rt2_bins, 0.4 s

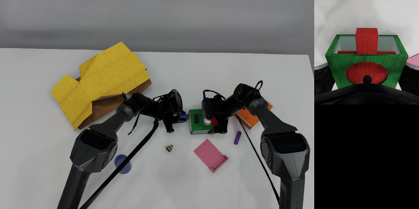R 440 -158 27, -4 37 -93, -100 -9 1, 83. L 453 -54 30, 8 -76 -65, 99 10 0, 24. Camera 37 43 1065, 41 0 -91, 2 -100 1

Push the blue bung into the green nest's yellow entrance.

0 128 128 128 128 128 128 147 129 121 128 128 128 128 255
